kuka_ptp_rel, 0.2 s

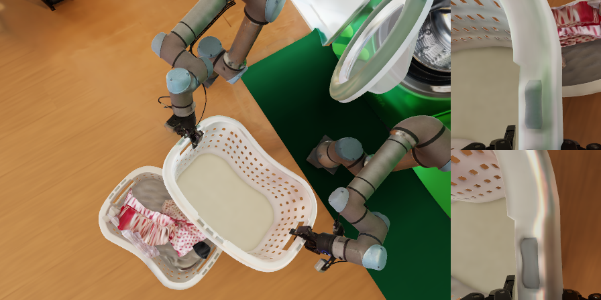R joints 263 -97 100 -114 -120 0, -511 -357 580, -25 54 -80, -27 -84 -47, 40. L joints -93 -108 108 -113 -65 -176, -458 192 577, -36 -41 -83, -7 90 -42, 39. Camera -602 61 1700, 18 0 -98, 58 -81 10

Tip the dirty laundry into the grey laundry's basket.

R: PTP_REL {A1 1.72, A2 -1.04, A3 0.66, A4 9.24, A5 0.03, A6 2.49}
R: GRIP(0.0)
L: PTP_REL {A1 2.49, A2 -1.61, A3 1.49, A4 5.95, A5 0.32, A6 3.43}
L: GRIP(0.2)
